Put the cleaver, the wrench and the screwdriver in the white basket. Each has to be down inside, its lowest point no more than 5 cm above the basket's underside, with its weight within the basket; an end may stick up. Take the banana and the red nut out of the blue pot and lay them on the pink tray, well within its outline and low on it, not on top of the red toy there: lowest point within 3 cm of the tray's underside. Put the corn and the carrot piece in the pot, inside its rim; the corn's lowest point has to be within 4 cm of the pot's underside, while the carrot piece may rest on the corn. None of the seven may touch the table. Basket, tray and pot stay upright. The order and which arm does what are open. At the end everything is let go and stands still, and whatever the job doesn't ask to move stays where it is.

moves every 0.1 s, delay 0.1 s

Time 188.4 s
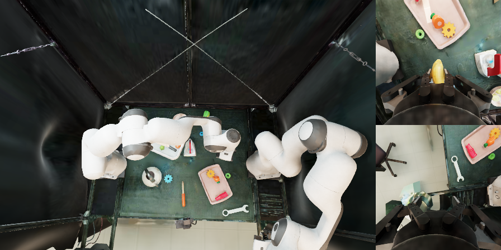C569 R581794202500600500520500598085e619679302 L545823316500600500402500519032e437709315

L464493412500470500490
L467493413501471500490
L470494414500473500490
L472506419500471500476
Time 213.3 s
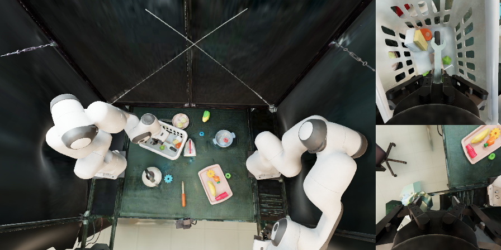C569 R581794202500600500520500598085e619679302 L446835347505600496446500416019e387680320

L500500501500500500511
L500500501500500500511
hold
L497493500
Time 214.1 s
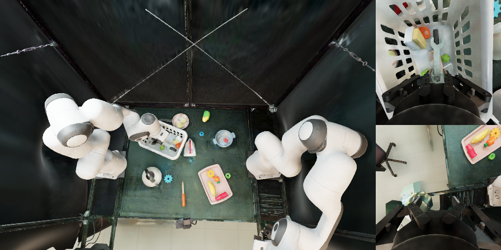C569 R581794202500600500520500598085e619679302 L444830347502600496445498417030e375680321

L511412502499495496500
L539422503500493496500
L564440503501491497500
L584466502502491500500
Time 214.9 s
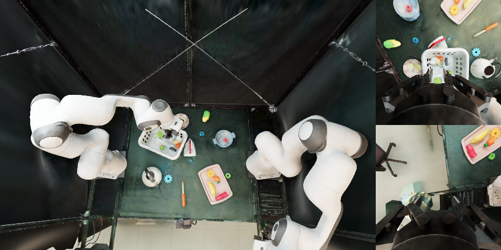C569 R581794202500600500520500598085e619679302 L476801347509599493459498409030e373680319

L607517507505490508505
L607516507504489507506
L607514506503489506500
L610514505503489505500
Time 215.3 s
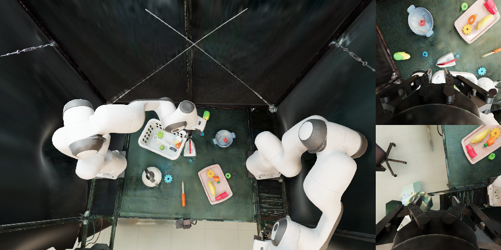C569 R581794202500600500520500598085e619679302 L504802348506600496469498405036e402684313

L612514504503489505500
L613520504502489505500
L613526505502489505500
L604547505501489504500
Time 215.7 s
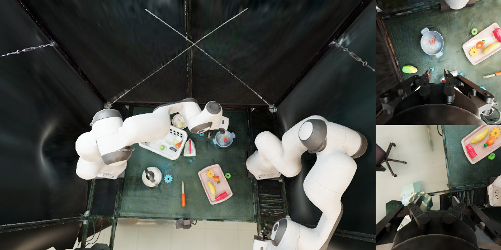C569 R581794202500600500520500598085e619679302 L532801349503600498480499402036e426697309

L595565504501488504500
L571580502501490503500
L550586501501491503500
L530572499500494502500
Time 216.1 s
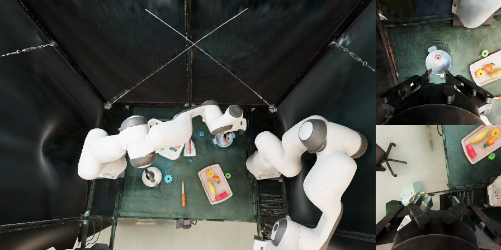C569 R581794202500600500520500598085e619679302 L552818351500600501491501400036e443717311

L518554497499497500500
L512530497
L508514496
L508506496
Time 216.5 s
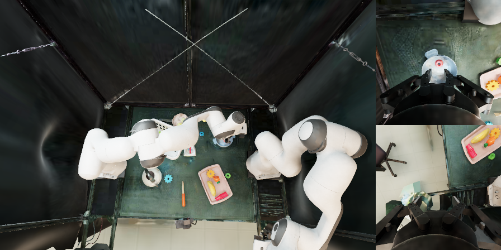C569 R581794202500600500520500598085e619679302 L554830351498600501494501400036e449727311

L507505495
L507506495
L506506495
L506506495
L506506495
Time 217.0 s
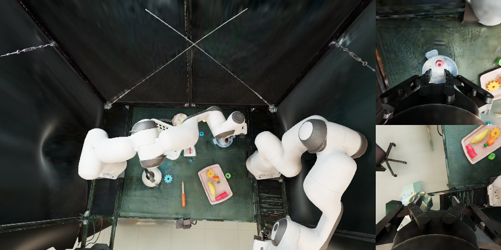C569 R581794202500600500520500598085e619679302 L554830351498600501494501400036e449727312

L505506495
L504506497
L502505499
L501504501
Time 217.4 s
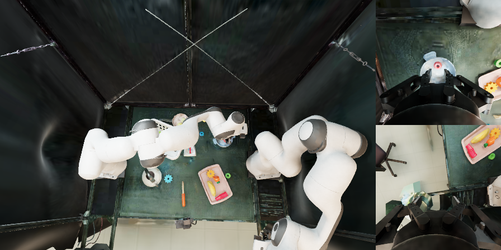C569 R581794202500600500520500598085e619679302 L555830349500600499494499400036e449727312

L501503501
L501502501
hold
hold
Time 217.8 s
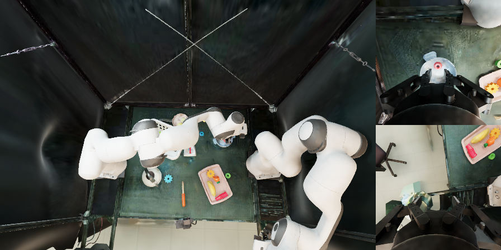C569 R581794202500600500520500598085e619679302 L555831350500600499494499400036e449728312

hold
hold
hold
hold
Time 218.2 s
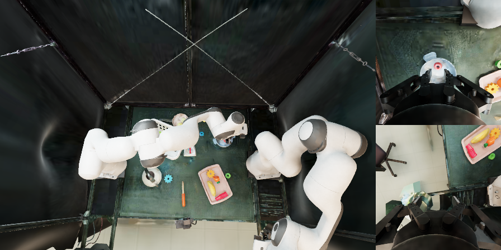C569 R581794202500600500520500598085e619679302 L556831350500600500494500400036e449728312

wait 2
L500506501500497501500
L501511501500494501500
L501520501500494501500
L500527501500495501500
L500527500500497500500
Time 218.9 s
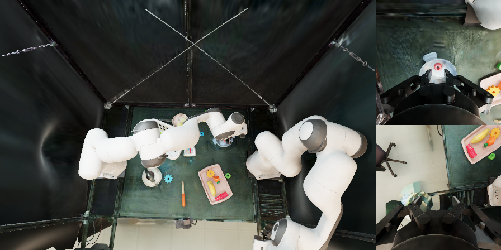C569 R581794202500600500520500598085e619679302 L555835350499600499498499400036e450730312

L501525500
L501517499
L500510499
L501503499
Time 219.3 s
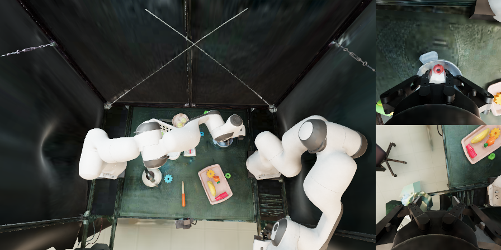C569 R581794202500600500520500598085e619679302 L555843350499600499499499400036e451734312

hold
L501498498
L501499498
L501499498
hold
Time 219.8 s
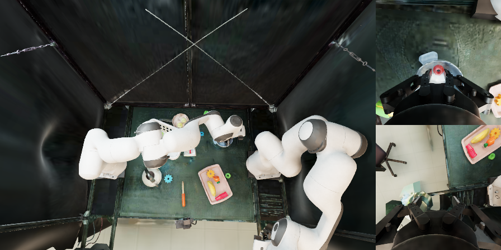C569 R581794202500600500520500598085e619679302 L555843350499600500499500400036e451734312

L500499499500499500464
L499498500500499500464
L499498500500500500468
L499499500500500500472
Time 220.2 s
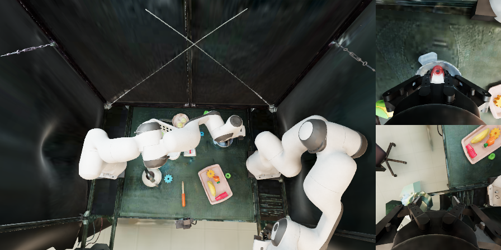C569 R581794202500600500520500598085e619679302 L555843350500600499500499400028e451734312

L499499500500500500472
L498499500500500500472
L498499500
L498499500
L498499499
L498499499
L498499499
L498499500
L498499500
L498499500
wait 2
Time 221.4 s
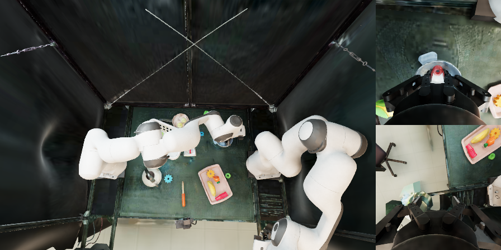C569 R581794202500600500520500598085e619679302 L555842350500600499500499400028e451734312

hold
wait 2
L496493500
L492486499
L492467499
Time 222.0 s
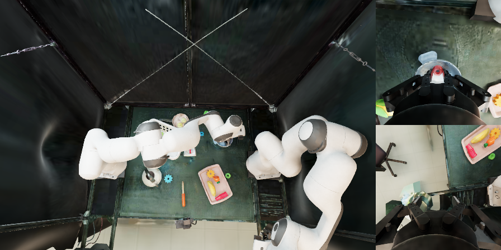C569 R581794202500600500520500598085e619679302 L555842350500600499501499400028e451732312

L493450498
L493449484501512501490
L490454469501522502490
L487471443501529503490
